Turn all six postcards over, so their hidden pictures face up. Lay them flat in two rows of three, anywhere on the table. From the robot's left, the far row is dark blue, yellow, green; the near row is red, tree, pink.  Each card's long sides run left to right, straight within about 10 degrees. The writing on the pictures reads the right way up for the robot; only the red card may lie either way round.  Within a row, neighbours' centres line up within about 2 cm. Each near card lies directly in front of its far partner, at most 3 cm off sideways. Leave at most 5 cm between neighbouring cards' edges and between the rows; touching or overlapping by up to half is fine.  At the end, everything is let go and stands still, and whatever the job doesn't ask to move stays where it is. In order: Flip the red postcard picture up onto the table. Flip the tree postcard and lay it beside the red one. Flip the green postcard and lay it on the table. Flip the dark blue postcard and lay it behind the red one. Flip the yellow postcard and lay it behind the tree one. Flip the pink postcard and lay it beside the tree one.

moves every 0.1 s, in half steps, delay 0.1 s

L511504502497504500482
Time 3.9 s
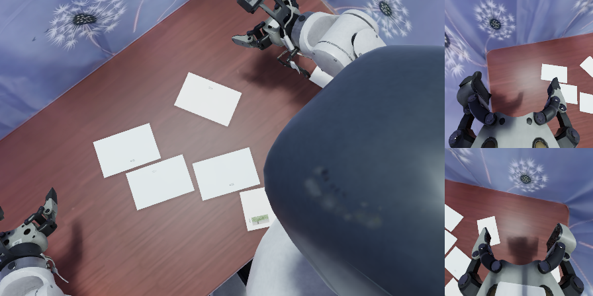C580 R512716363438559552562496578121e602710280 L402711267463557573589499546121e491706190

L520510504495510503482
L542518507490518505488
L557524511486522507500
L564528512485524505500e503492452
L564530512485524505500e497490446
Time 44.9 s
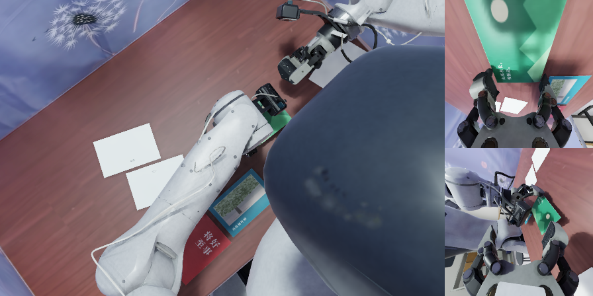C580 R530727330428526436495591542102e629670328 L507760306502600508561505421087e464685236

L495514503486492504490
Re501510493 L499514501487492502490
Re502510491 L500508503494494500490
L500508503e494478519
R500502497 L501510501e491474519
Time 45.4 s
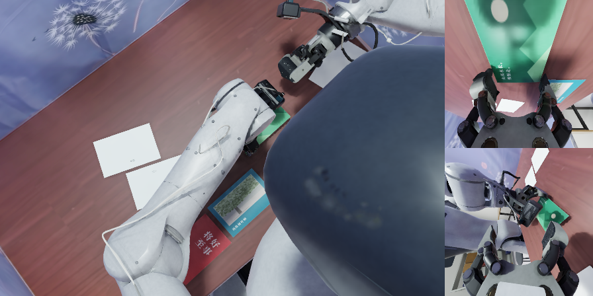C580 R531727331427526436495590542102e629671328 L507762307501600500566499425087e467682241

L492508503
L496506502
L499504501
L501504501500500500516e495482514
L501504501500500500516e494478516
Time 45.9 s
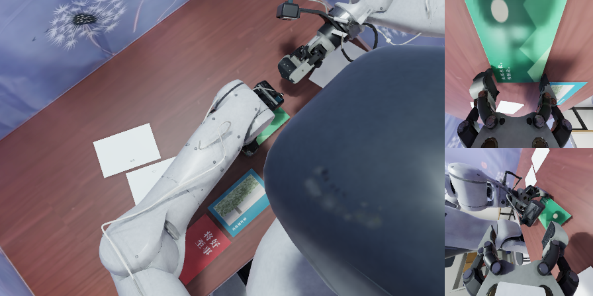C580 R531727330428526436495591542102e629672327 L508764307501600499566499425089e466679244

L495502503500502503512
L496500502
hold
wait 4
L497488500
L496476499
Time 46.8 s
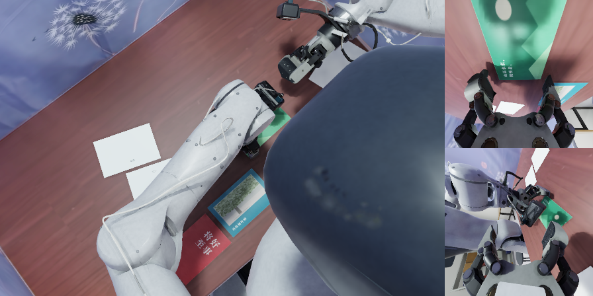C580 R531727330428526436495591542102e629672327 L508764307501600499566499425102e464675245

L477462487e459464498
L459454477500504500500e440454490
L439462473501508501500
L441472467501510501500
L441482464501510501500
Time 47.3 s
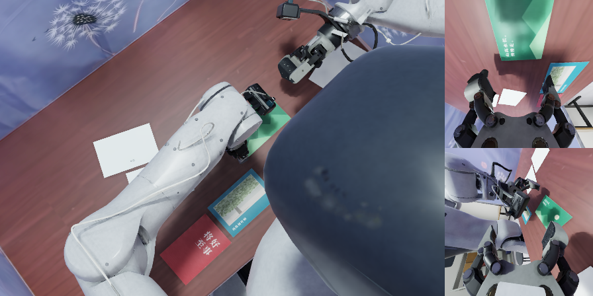C580 R531727330428526436495591542102e629672327 L500755302501600499563499422102e454668242

L443486465500510500500e450462469
L443490468499510501500e454460473
L441492470500510503500
L451498470501510501500
L457500473500510500500
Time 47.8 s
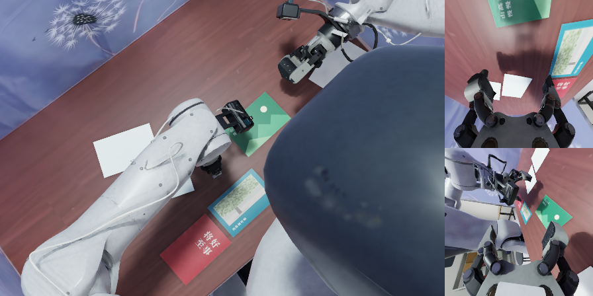C580 R531727330428526436495591542102e629672327 L486753294501600499555499416102e443661234

L463500478500510500500
L465502482500508500500
L471504482500508500500e485482487
L474506485500510503500e487484488
L475506486500512503500
